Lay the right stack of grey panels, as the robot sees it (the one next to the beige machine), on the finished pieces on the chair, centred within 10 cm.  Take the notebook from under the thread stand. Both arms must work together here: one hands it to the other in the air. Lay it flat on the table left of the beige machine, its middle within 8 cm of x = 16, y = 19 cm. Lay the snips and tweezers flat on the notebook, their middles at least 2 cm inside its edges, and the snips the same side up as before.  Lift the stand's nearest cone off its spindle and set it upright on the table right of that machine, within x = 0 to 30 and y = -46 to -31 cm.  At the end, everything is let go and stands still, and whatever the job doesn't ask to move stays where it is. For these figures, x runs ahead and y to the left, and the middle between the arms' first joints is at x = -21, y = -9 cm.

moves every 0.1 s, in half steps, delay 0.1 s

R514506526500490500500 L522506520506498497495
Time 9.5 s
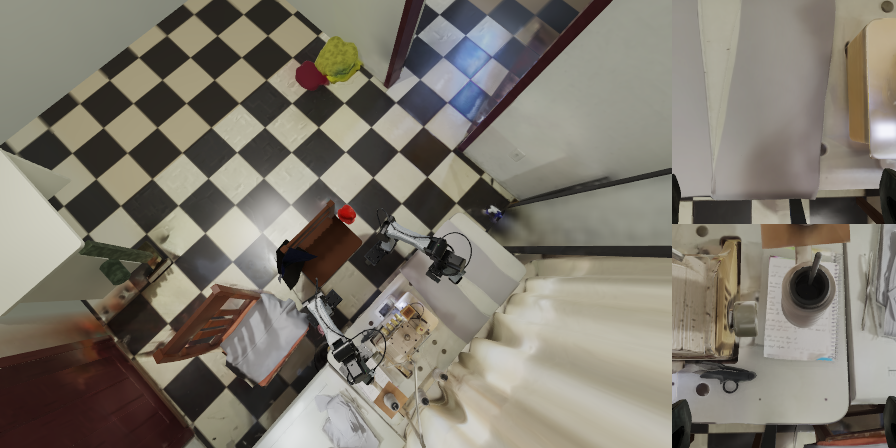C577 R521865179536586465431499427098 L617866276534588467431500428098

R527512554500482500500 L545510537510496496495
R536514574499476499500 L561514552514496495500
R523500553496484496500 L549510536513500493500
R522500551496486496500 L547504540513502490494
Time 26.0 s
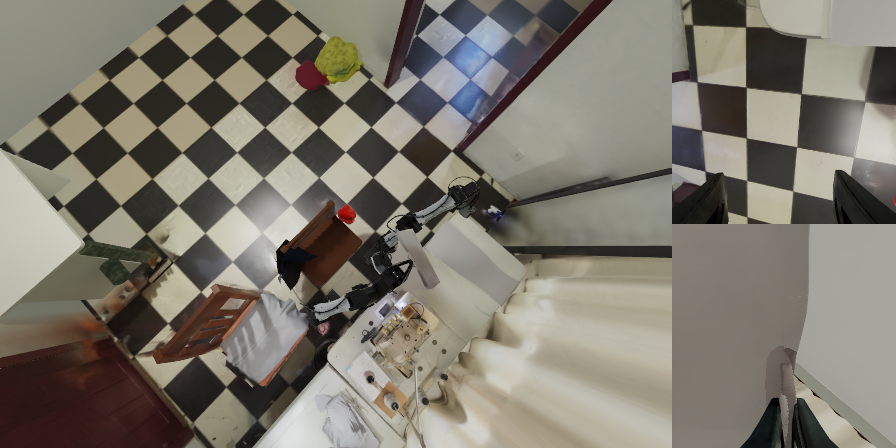C577 R554754277558439554446422469008 L644887366527595516438530428053

R475492449503520500492
R467488440503524500492
R457484433503524497492
R454482430504526496492
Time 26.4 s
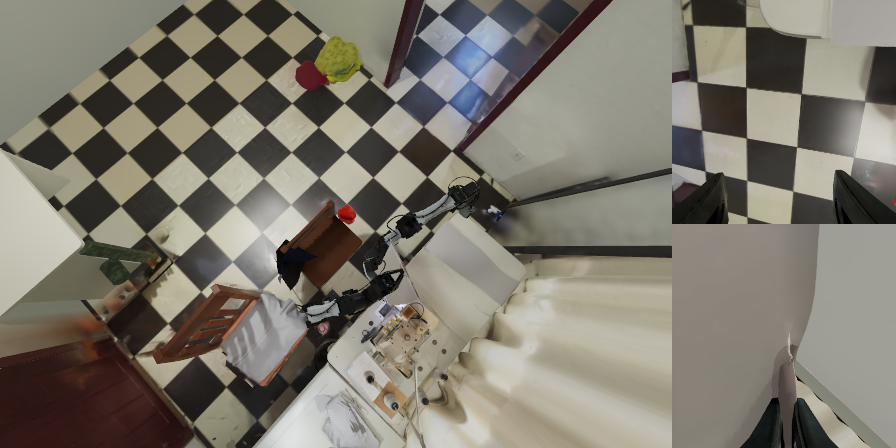C577 R546751269561437548442423474008 L644887366527595516438530428053

R467488443503522497492
R473490443503528497492
R473492437503534497492
R487494449501528499492
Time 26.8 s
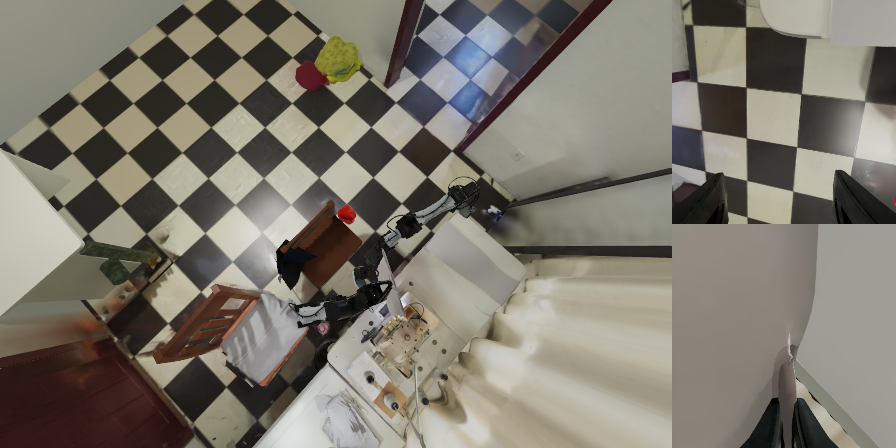C577 R537747260564435541437425480008 L644887366527595516438530428053

R480492445500534494492
R478492440500542494492
R478496432497550494492
R476494426499554493492
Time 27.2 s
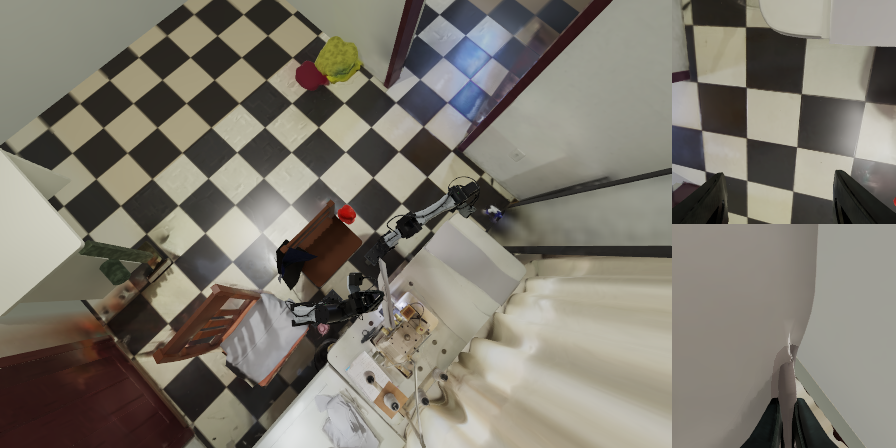C577 R530745251567432530431428492009 L644887366527595516438530428053

R478496426497556491492
R483500428497556494492
R494504428499556496492
R495506429499554496492
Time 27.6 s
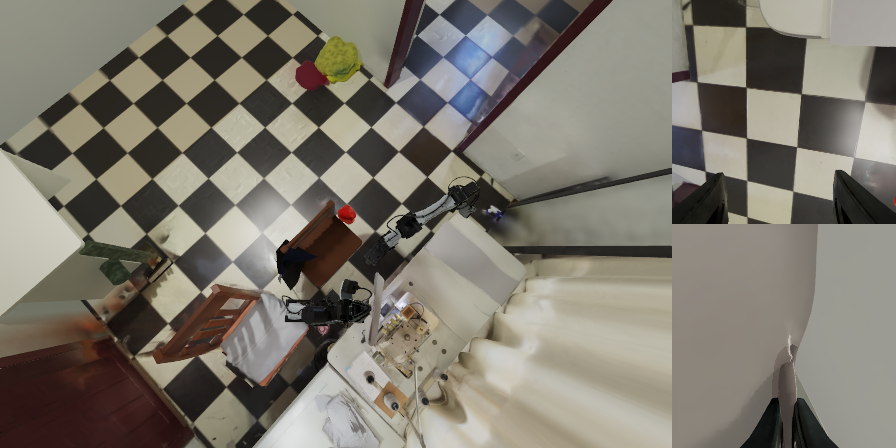C577 R519742240567427512426435514008 L644887366527595516438530428053

R510512427499554499492
R512514427500552500492
R505512428500550497492
R497508431499548496492
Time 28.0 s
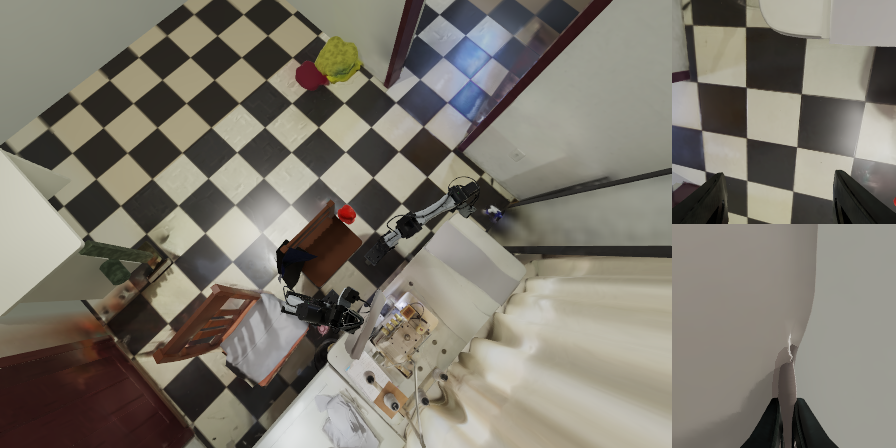C577 R514741230563423494430439537008 L644887366527595516438530428053

R500510434500544497492
R504512441501536499492
R511514448503526500492
R516514459503516503492
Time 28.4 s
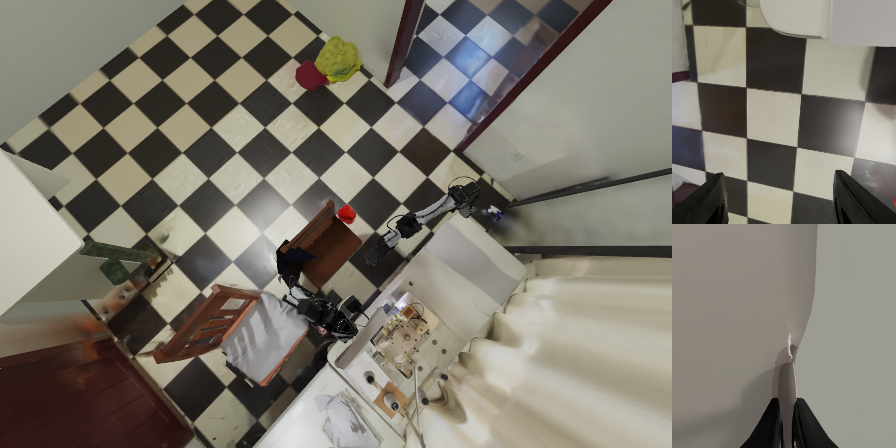C577 R510741222555419480439444556008 L644887366527595516438530428053

R516512465504512501492
R515512466504510501492
R513512465504512501492
R513512462504512501492
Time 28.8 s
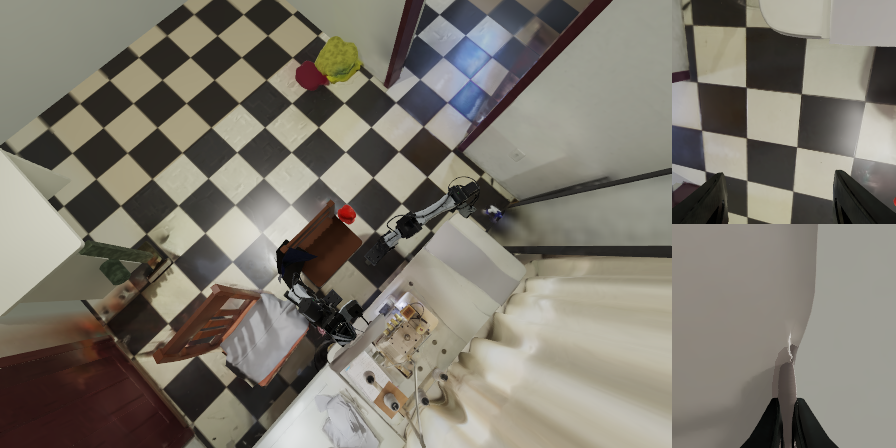C577 R508740219552418475444445562008 L644887366527595516438530428053

R513512462504512501492
R513512462504510501492
R515512463504508501492
R520514469506504503492
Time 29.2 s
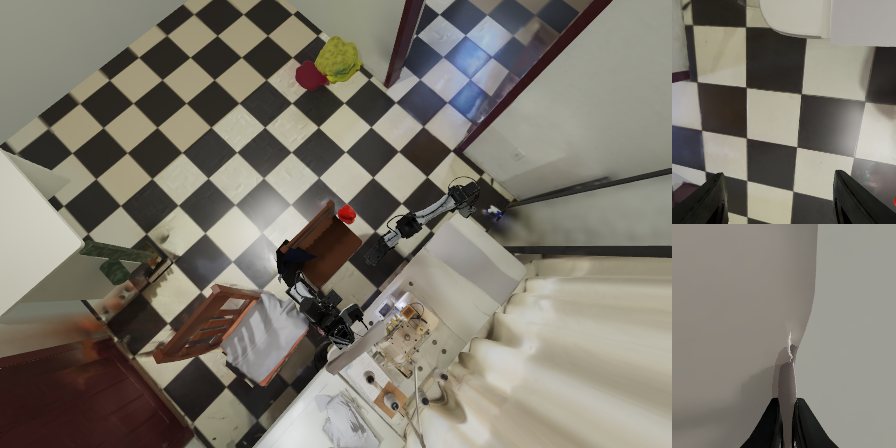C577 R506740217549417472448447567008 L644887366527595516438530428053

R524514473506500503492
R524514473506500503492
R523514472506500503492
R522514473506500503492
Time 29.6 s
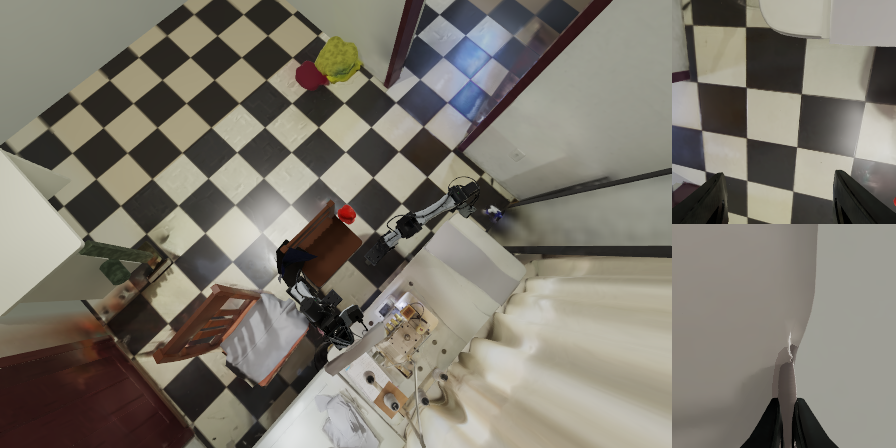C577 R506740216548417471449447568008 L644887366527595516438530428053

R522514473506500503492
R519512479506500503492
R512506486
R506502489
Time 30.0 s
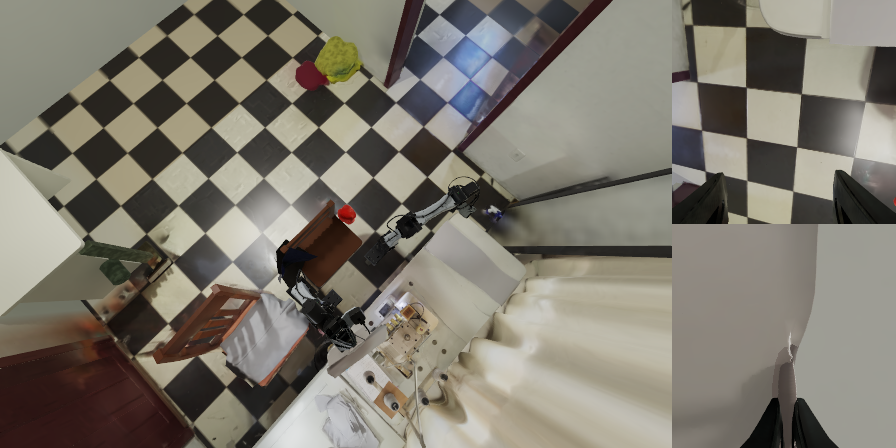C577 R508741214549418470450445567008 L644887366527595516438530428053

R506502492
R506502492
R504502493
R503502497
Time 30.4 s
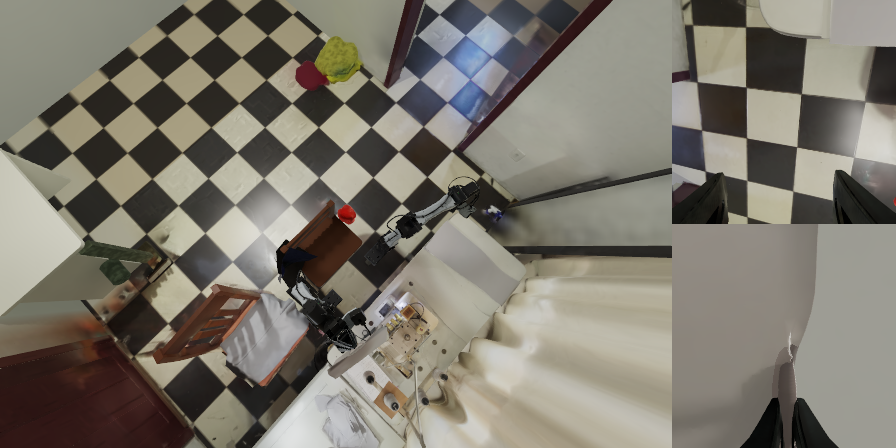C577 R509742213549418469450445567008 L644887366527595516438530428053

hold
hold
hold
hold
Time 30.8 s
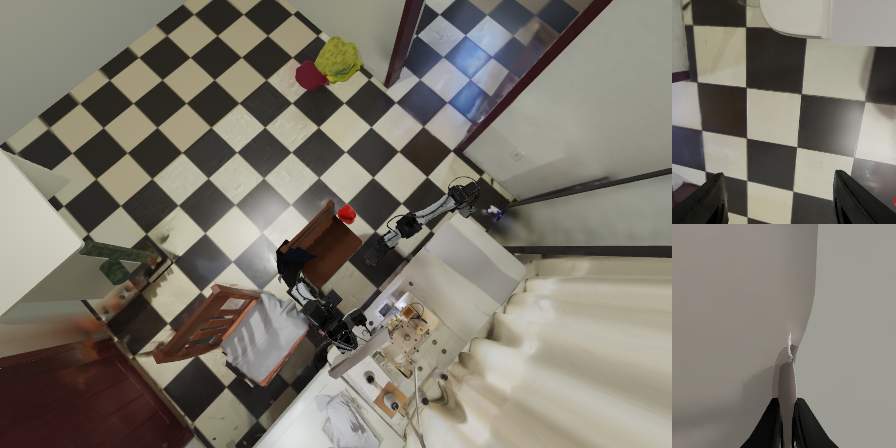C577 R509742213549419469450444566008 L644887366527595516438530428053

hold
R481510480504514501492
R461518457508530503492
R446524447511538503492
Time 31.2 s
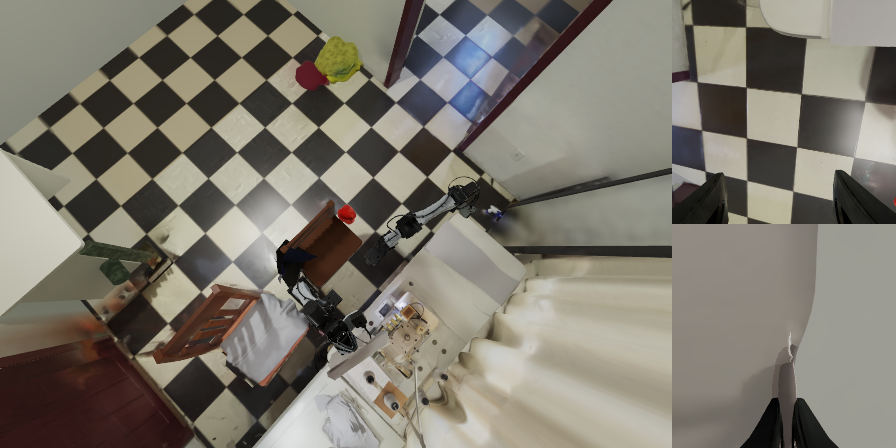C577 R508743210547419464455443569008 L644887366527595516438530428053

R444526457511534503492
R448528461511530503492
R451528458513530502492
R453530457514530503492
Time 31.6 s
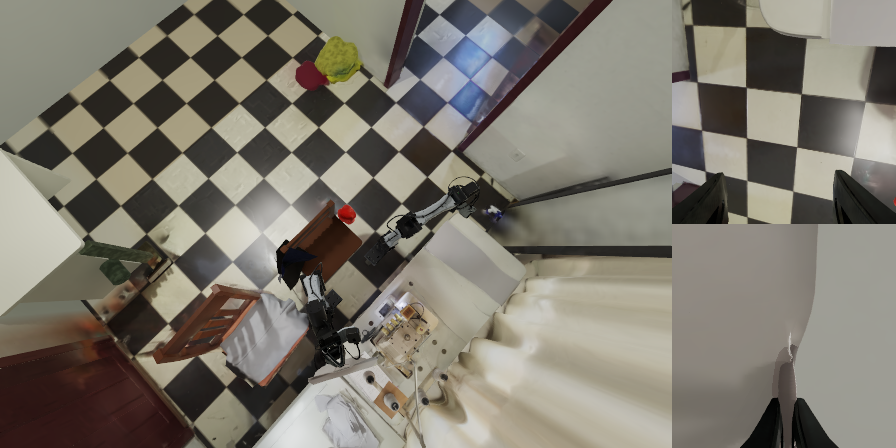C577 R497748198535423446476437574008 L644887366527595516438530428053

R450530457513534504492
R468522475508520503492
R466524477508520503492
R457528472510526504492
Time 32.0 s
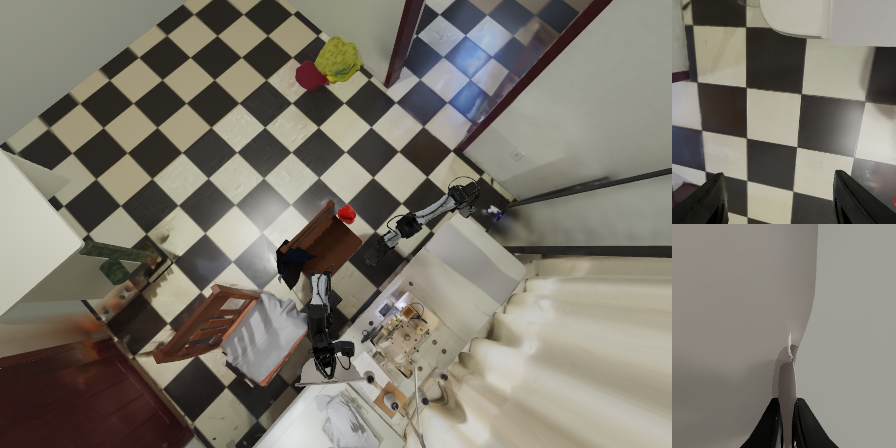C577 R489752190524427435491432573008 L644887366527595516438530428053

R462522481508524503492
R459526478508522503492
R451530475508524503492
R454528478508522503492
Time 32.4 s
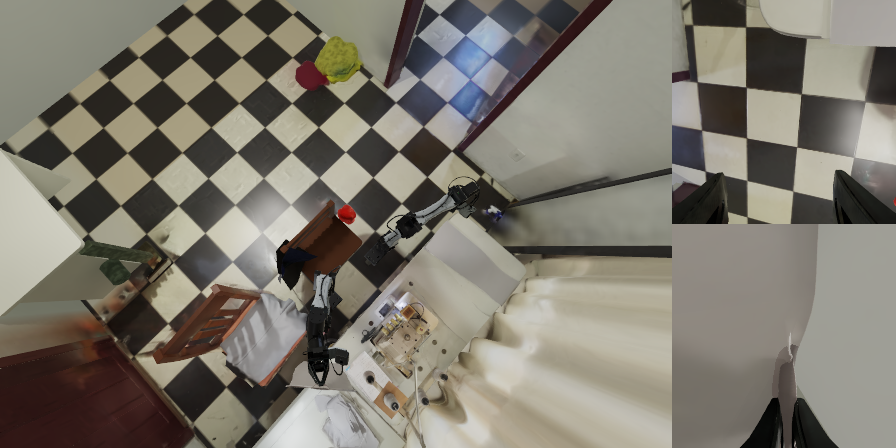C577 R481757184513431429502428569009 L644887366527595516438530428053

R454530478510514502492
R451532481510510499492
R452536479510506496492
R454538481511502495492
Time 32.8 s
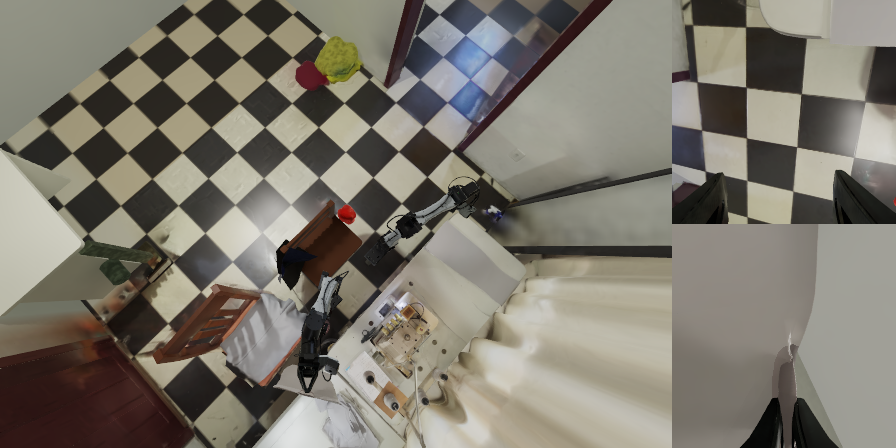C577 R471763178502436424511424564009 L644887366527595516438530428053

R451540484511502495492
R447542482511504495492
R469530488509498497492
R468530487509498497492
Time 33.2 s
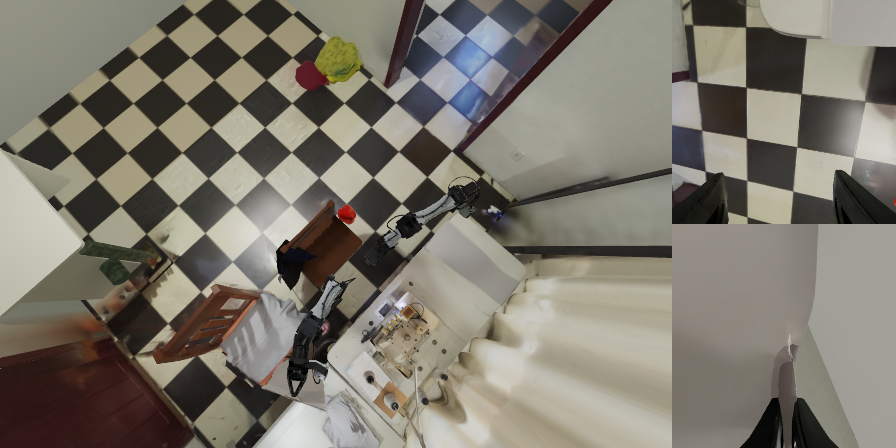C577 R460769174495440420512420559008 L644887366527595516438530428053

R456534484510502496492
R441546476514504495492
R455538480511502495492
R454538478510502496492
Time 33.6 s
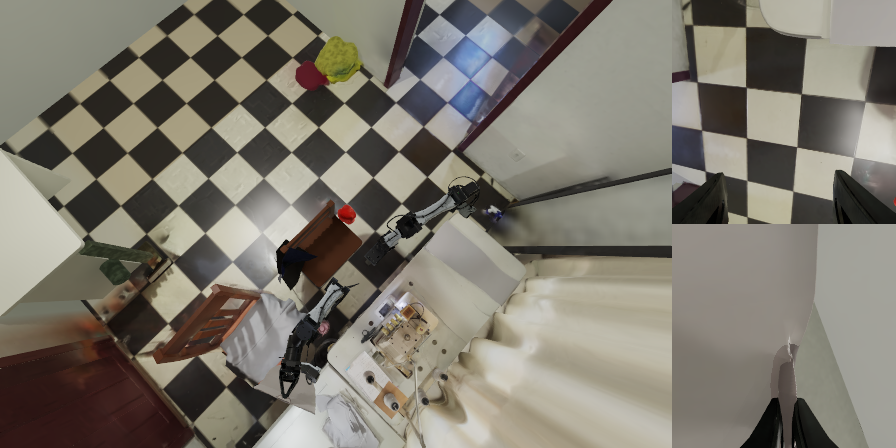C577 R452775171490444418513417555008 L644887366527595516438530428053

R448538481510504496492
R437546478511506495492
R456534487510504496492
R458534485510504496492
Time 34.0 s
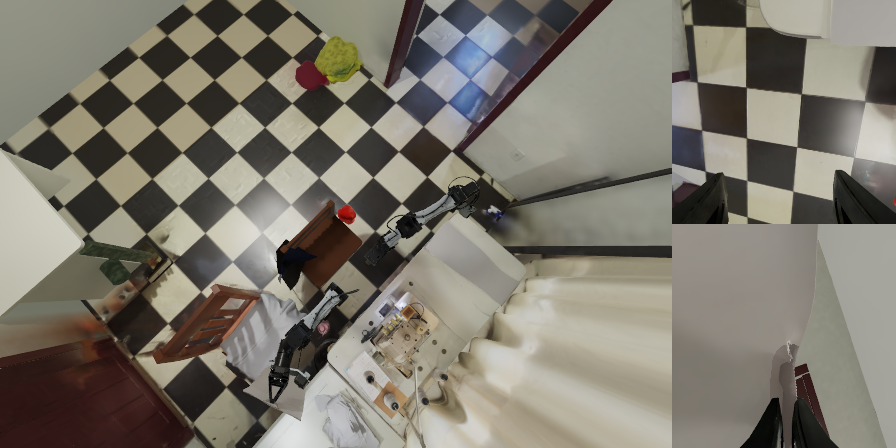C577 R441782166484449415513414549008 L644887366527595516438530428053

R449536485510506496492
R435546479511508495492
R449538482510506496492
R449538482511506497492
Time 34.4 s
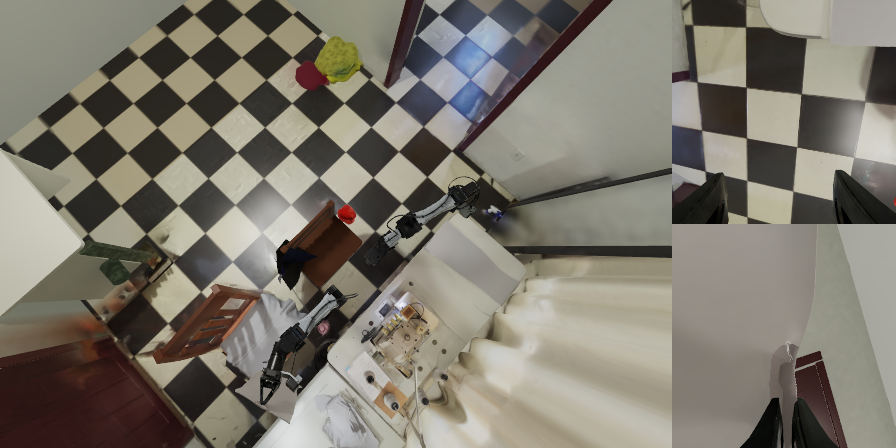C577 R432789163478454414512411544008 L644887366527595516438530428053

R448534486510508499492
R437542483511510500492
R451536487510508499492
R449538485510508499492
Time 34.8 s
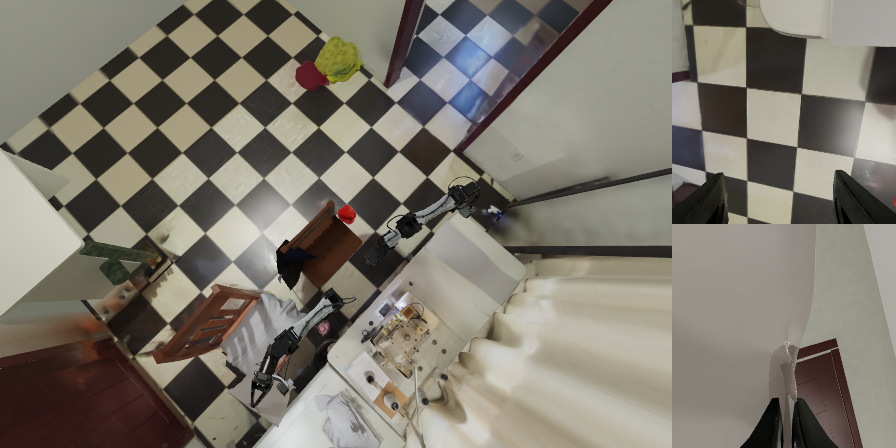C577 R422795159472459413511409539008 L644887366527595516438530428053

R445536486510510499492
R431544483513512499492
R444536488510510499492
R445534492508510500492
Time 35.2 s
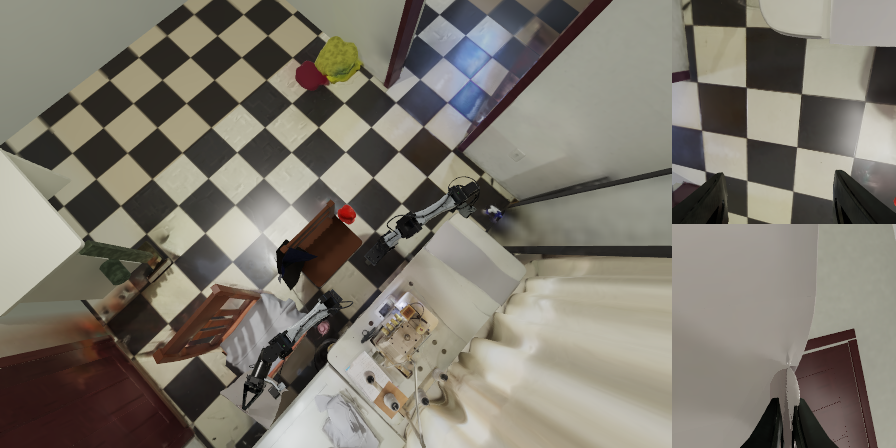C577 R413802155468465412510406533008 L644887366527595516438530428053

R444534493507508502492
R431542489510510499492
R444540491509508497492
R446536491507504499492
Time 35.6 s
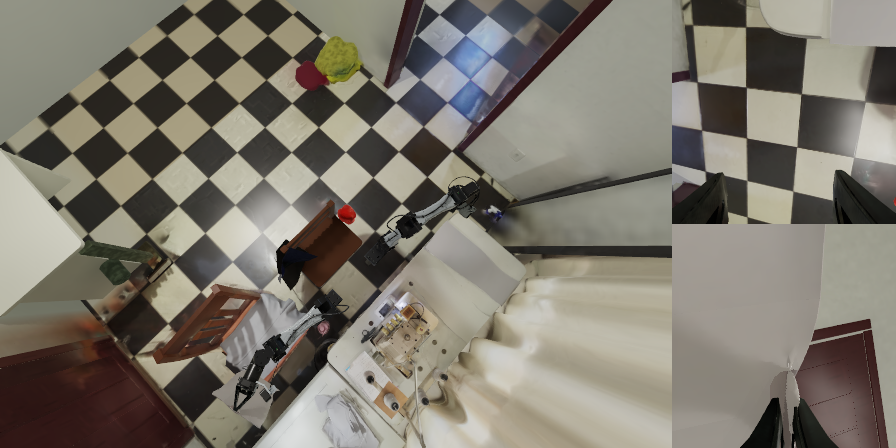C577 R404809152463470412510405528008 L644887366527595516438530428053

R445532495506500500492
R434544492509498497492
R452534491507496499492
R459524492506494500492
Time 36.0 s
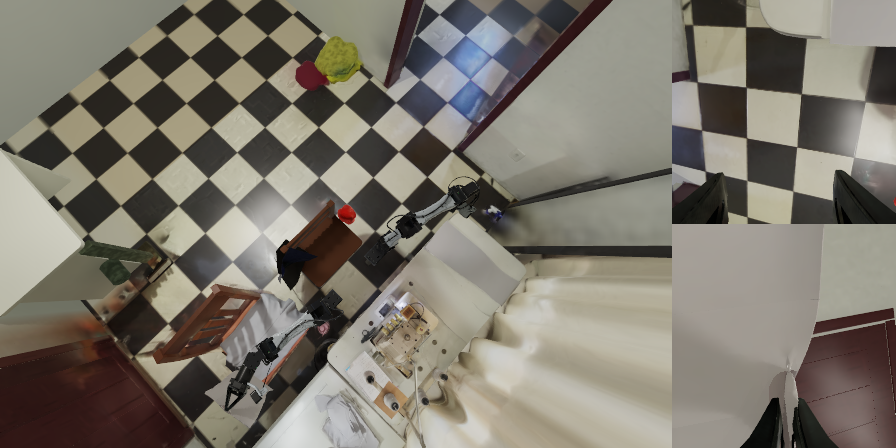C577 R393819150460476412506403524008 L644887366527595516438530428053

R460516494503494503492
R448524492504494501492
R458516494504494501492
R458514494504494501492
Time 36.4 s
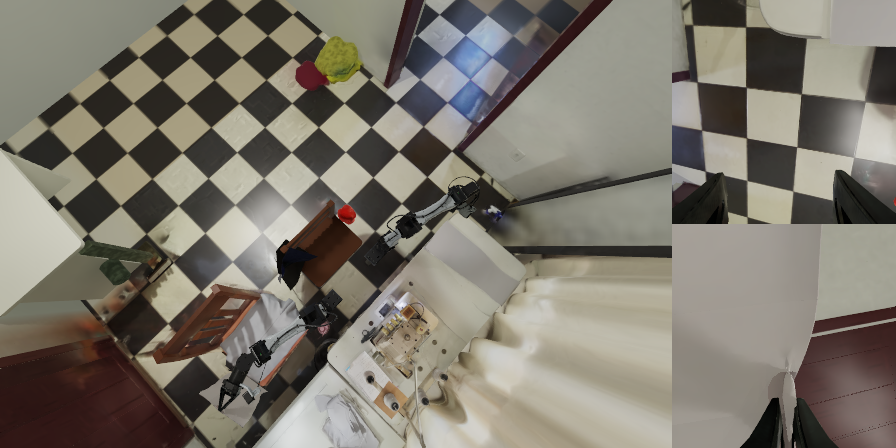C577 R385828147460480411503402520008 L644887366527595516438530428053

R456508495503492506492
R448516492504492504492
R459514495503494503492
R459518495503494503492
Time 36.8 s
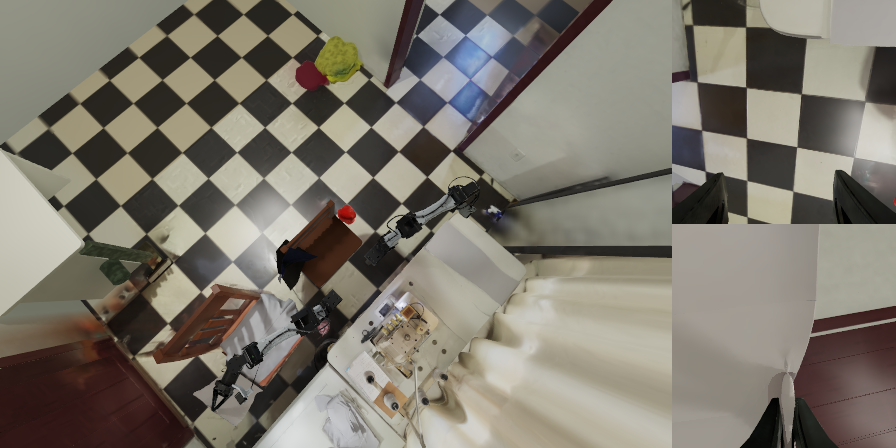C577 R376835145460484410500402517008 L644887366527595516438530428053

R455514494504492504492
R442520492504492504492
R456514495504494504492
R456522495504494501492
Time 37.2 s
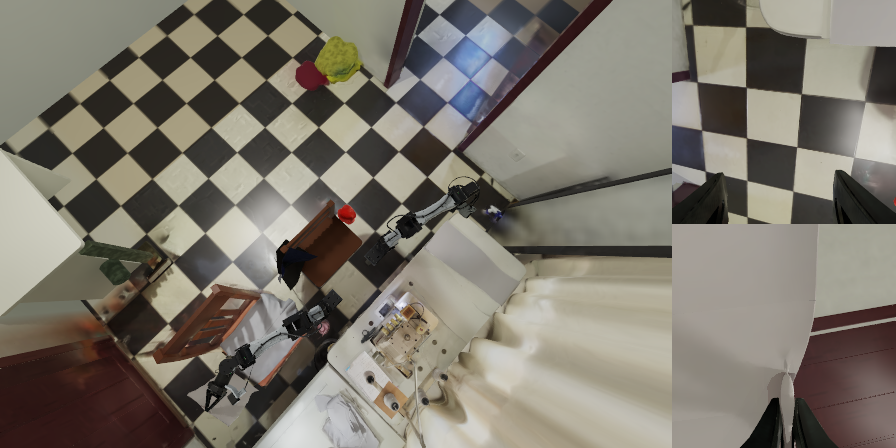C577 R368842143461487409497401515009 L644887366527595516438530428053

R455518494506492503492
R442526492507492502492
R456520498504494501492
R460530502506494500492
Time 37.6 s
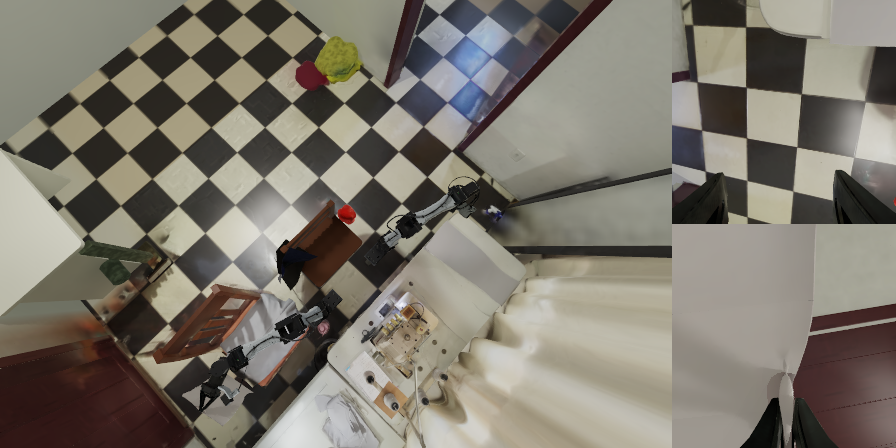C577 R359849140462491408495401511009 L644887366527595516438530428053

R462534506506492500492
R466528508506492503492
R474538517511494497492 L491504473500504500500
R486538520517494492492 L480508445501508501500
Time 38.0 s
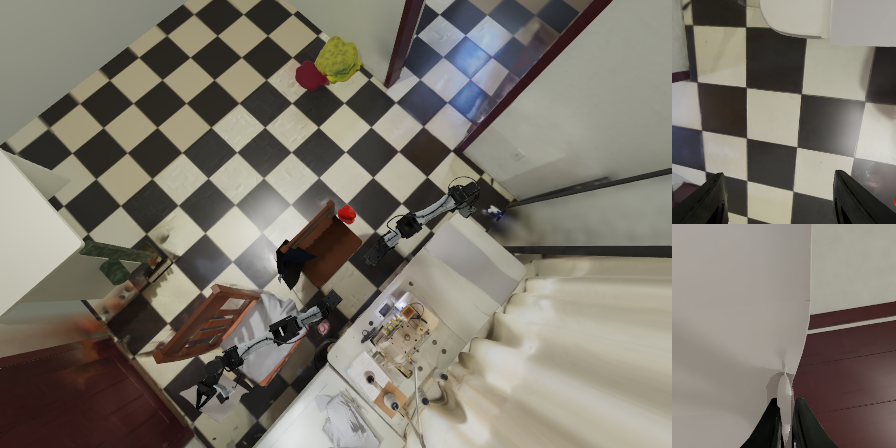C577 R354858140462497407491401507009 L644887366527595516438530428053

R493532524518494493492 L466510422501510501500
R494508520511496500492 L475494437503506497500
R502508528511496500492 L473492440504502496500
R512518536516496496492 L471502436503502497500
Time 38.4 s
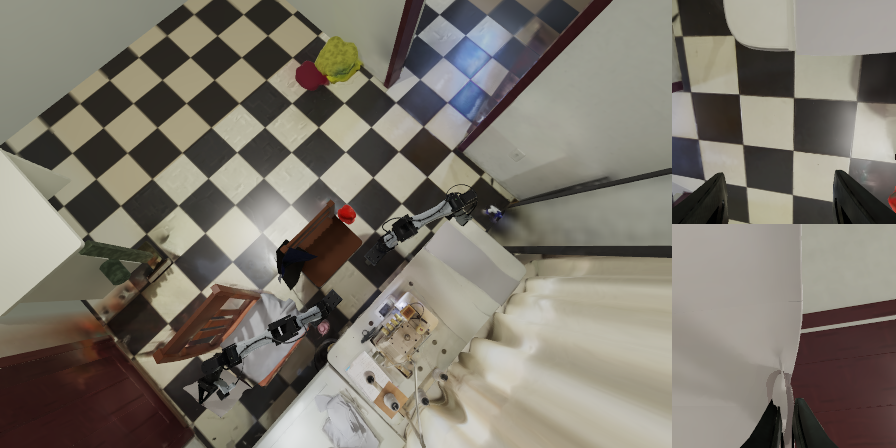C577 R352868142462510408482402497009 L640890356527595514433529431053

R521528544520496492492 L464510417503504500500
R519506537513496499492 L474500444
R528492540513496502492 L473500446503500497500
R536494546514496497492 L468506439504502499500
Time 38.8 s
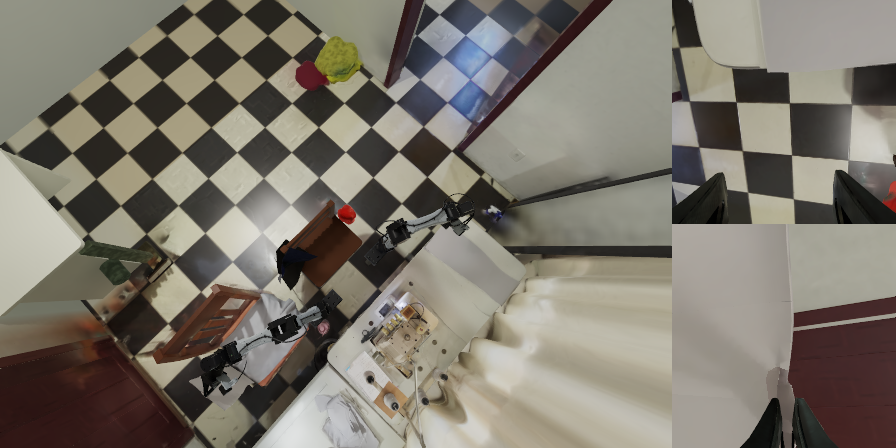C577 R353879147464524410472405486009 L637891345528595513430529435053

R542504554517496495492 L463510422503504500500
R528488543510498502492 L474502447
R525494543513498502492 L472504449503498497500
R529504544516498496492 L467510440503500500500
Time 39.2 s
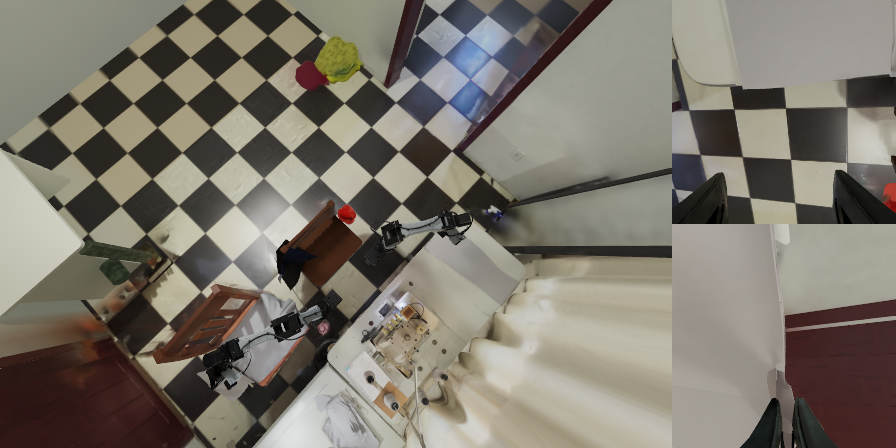C577 R358885152466536413465409476009 L633892335528595512427529438053

R533514551520500492492 L460514424501502499500
R519494540511500500492 L471506453
R518490538511500500492 L467506454501498499500
R522496543516500496492 L461510446503500500500
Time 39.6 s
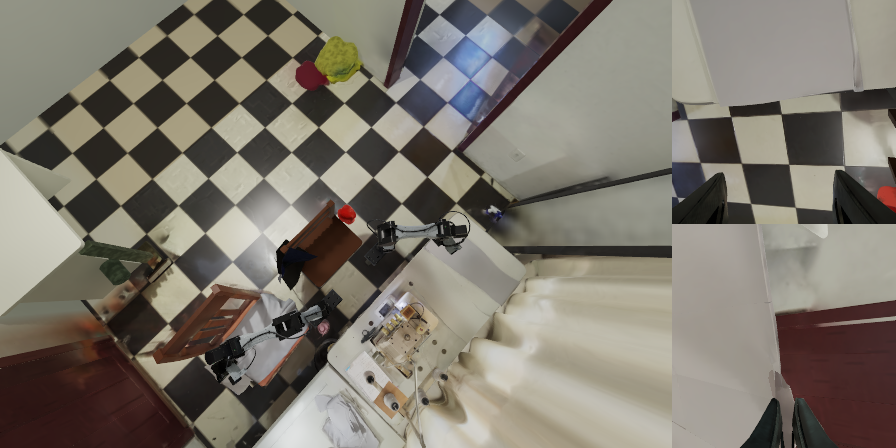C577 R363892158470549418458416466009 L628894324529595511424530442053

R526504547517500492492 L453514431503502500500
R522500546518502493492 L447514434503500500500
R518496544518502493492 L444516440503498500500
R515492541517502492492 L444516443503498500500
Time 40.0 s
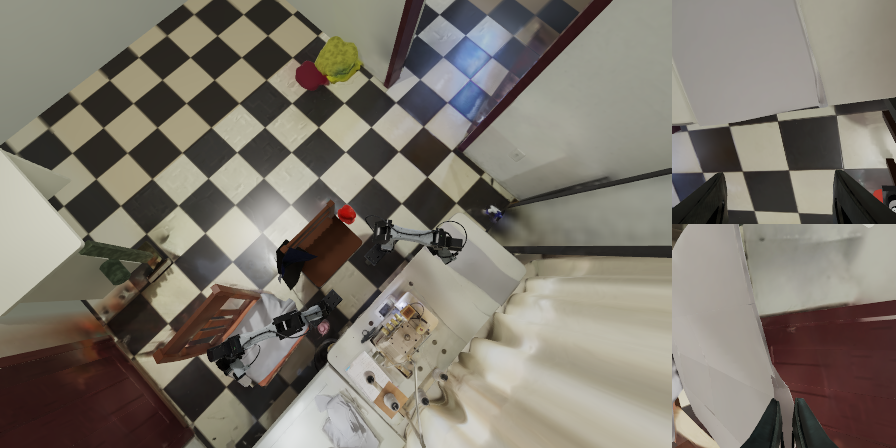C577 R368901164476563426447428455009 L622895311529595509420529447053

R509484538517502495492 L441516445503506500500
R505482537516504496492 L440516447504512501500
R502490534516504493492 L439516451504518501500
R504498535517504492492 L437516452504520501500
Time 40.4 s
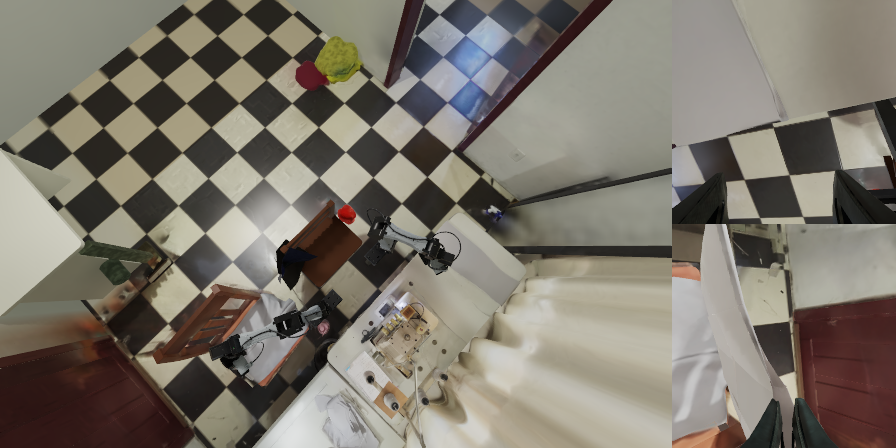C577 R373905170483575436440440447009 L613898300529596506415528456053

R501504535517504489492 L436516454504522501500
R501516535519504488492 L436516457503520500500
R501524535519504485492 L434516458504520499500
R502524537520504483492 L431518461506520500500
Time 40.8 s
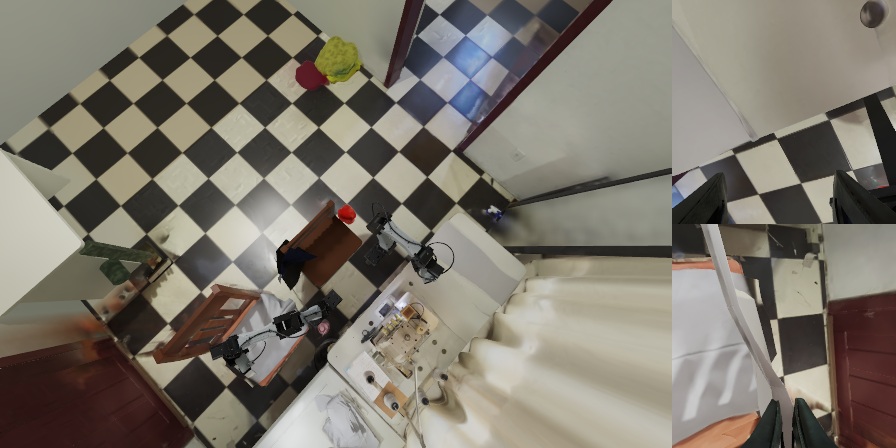C577 R377908175489583446434453442009 L603900289528596502408527472053

R502522537519506485492 L431518464504520499500
R502524537519504485492 L433518465503520500500
R505526540520504483492 L433516465503520500500
R504528538519504482492 L434516466504520499500
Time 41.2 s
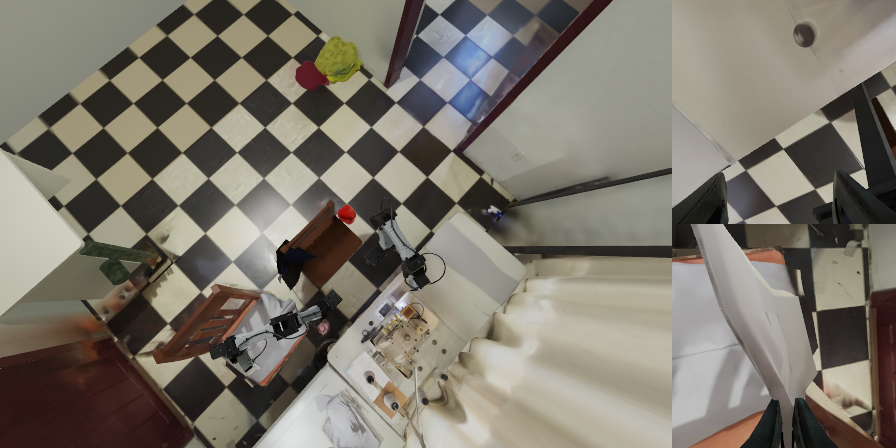C577 R380914180499591458428470437009 L591902280527596497404526489053

R505530540519502482492 L434520466504520499495
R508530540519500482492 L435522465506520500495
R508530540519500482492 L437522464506520500500
R508532540519500482492 L438522459504520499500
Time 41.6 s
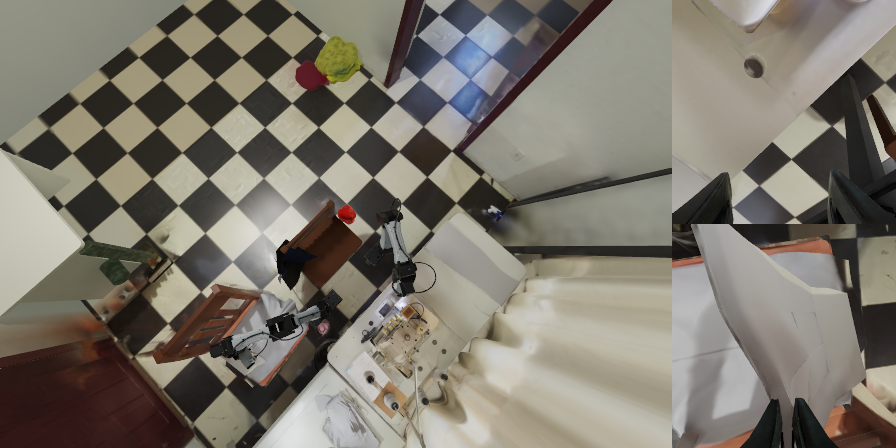C577 R385921186511595470425488435009 L579904273524597494403525506048

R509534541517500480492 L438520454501522499500
R511534543517500480492 L440518452500522497500
R511536543517500480492 L440514450499522499500
R512536544519502479492 L440512444499524499500
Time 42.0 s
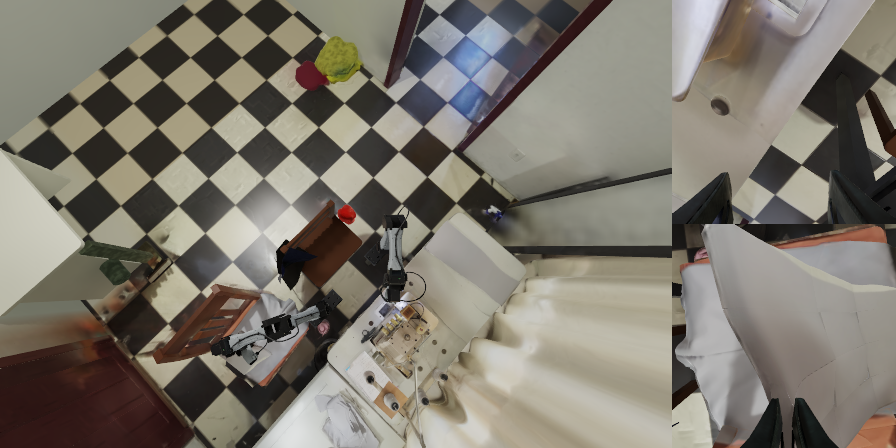C577 R389928192523596482426505433009 L568909265522597493406523523048

R513536545519502479492 L440506438497524500500
R515540547520498481492 L439506437496522501500
R515542547521496482492 L437508435496520501500
R519544548521494482492 L437508435496518501500
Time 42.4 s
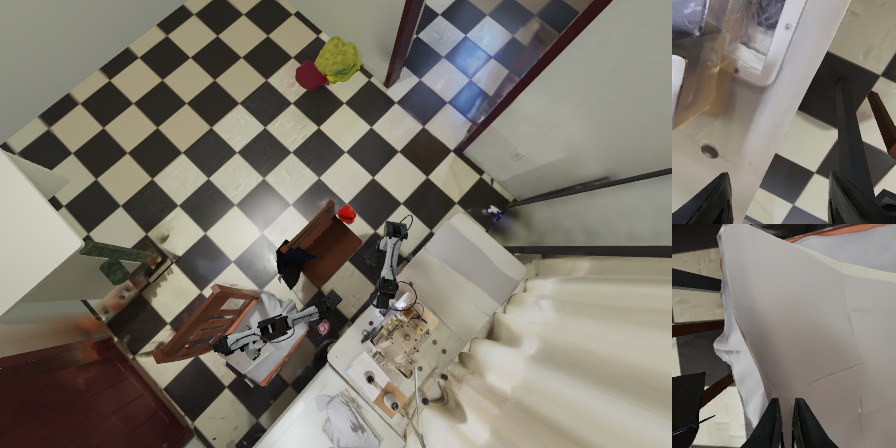C577 R393935198534594494428522434009 L558912256521597491410523537048

R523546553523494481492 L436510434496518501500
R530550557526492478492 L437510433496518501500
R537554561526492475492 L437512433497518503500
R528540549520496481492 L457506455499514501500
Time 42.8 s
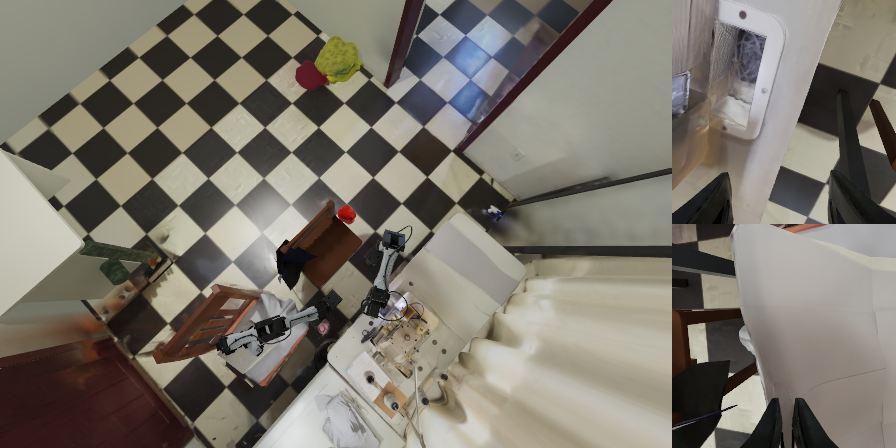C577 R396942204542591507434535434009 L548915245520597488414523546048

R529540550519496482492 L455506454499516501500
R533544554519494482492 L450506445496518501500
R540554561522494479492 L439512431497522503500
R529544547517496483492 L455508454499518501500
